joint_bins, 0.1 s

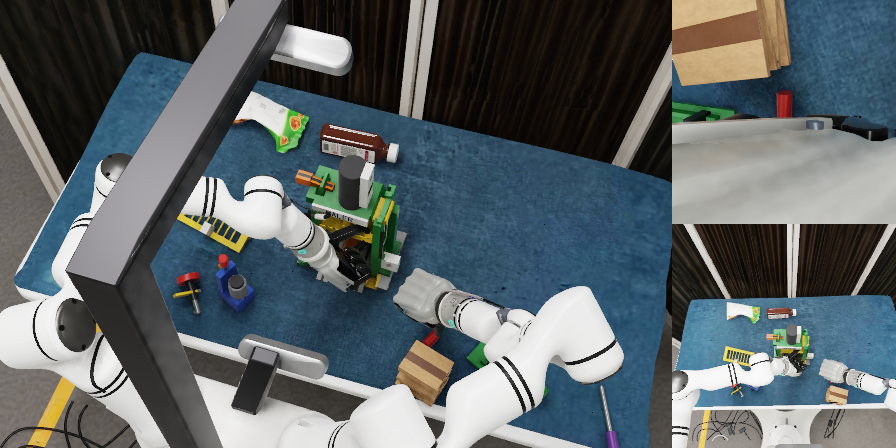R joints 52 -64 2 -96 -109 22 -2, 345 -201 64, -16 -20 -97, 38 89 -25, 35, tips -14 73 141, -26 125 140, -27 81 80, -45 84 77, -63 89 72. L joints -77 -97 -47 -76 -75 51 -23, 446 -56 135, 89 -44 -13, -15 -1 -99, 17, tips 11 83 137, 24 119 137, 30 85 81, 49 88 78, 67 93 74. Camera -295 -242 1502, 47 16 -87, 31 -95 0

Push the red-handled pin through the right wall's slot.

127 126 128 129 128 128 127 81 128 128 128 128 128 128 128 128 128 128 128 128 128 128 128 128 128 128 128 128 128 128 0 128 128 128 128 128 128 128 128 128 128 128 128 128 128 128
